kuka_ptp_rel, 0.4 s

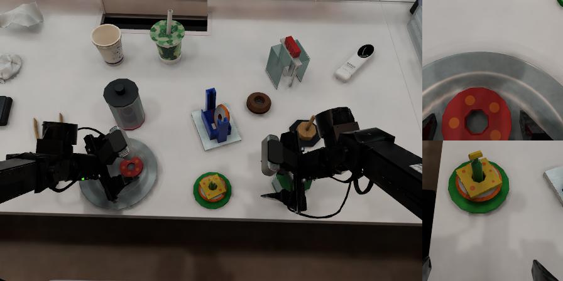R joints 12 90 51 -35 -43 -69, 272 -135 73, 4 69 -72, 100 -7 -1, 79. L joints -5 93 38 -5 36 48, 317 178 18, 33 -63 -71, -89 -46 0, 67. Camera 8 -6 737, 47 -1 -88, 1 -100 2

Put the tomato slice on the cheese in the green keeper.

R: PTP_REL {A1 0.97, A2 1.56, A3 3.10, A4 -0.26, A5 1.65, A6 6.02}
R: GRIP(37.9)
L: PTP_REL {A1 -0.02, A2 0.05, A3 -0.17, A4 0.47, A5 0.02, A6 -0.06}
L: GRIP(51.7)
